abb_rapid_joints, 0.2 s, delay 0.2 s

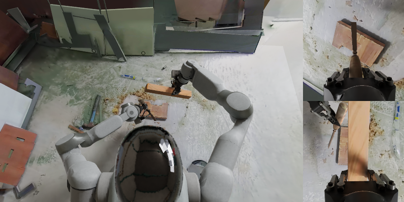R joints 31 64 -84 59 35 -22 -58, 610 -123 313, 4 22 -97, 100 3 5, 44. L joints 27 -57 32 -89 71 -8 49, 543 55 197, 51 -26 -82, -26 86 -43, 32. Camera -11 1 1506, 42 1 -91, 5 -100 2
T_ROB_R: MoveAbsJ [30.6,64.1,-84.4,59.5,35.0,-21.9,-57.9], vmax, fine, tool0;
T_ROB_R: g_MoveTo 44.1;
T_ROB_L: MoveAbsJ [26.8,-57.2,32.1,-88.6,71.2,-8.1,49.1], vmax, fine, tool0;
T_ROB_L: g_MoveTo 31.6;

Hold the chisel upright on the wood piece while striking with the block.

T_ROB_R: MoveAbsJ [26.2,56.3,-89.1,72.7,30.2,-25.4,-47.8], vmax, fine, tool0;
T_ROB_R: g_MoveTo 0.0;
T_ROB_L: MoveAbsJ [30.4,-55.2,21.7,-82.6,45.7,-11.3,54.5], vmax, fine, tool0;
T_ROB_L: g_MoveTo 0.0;
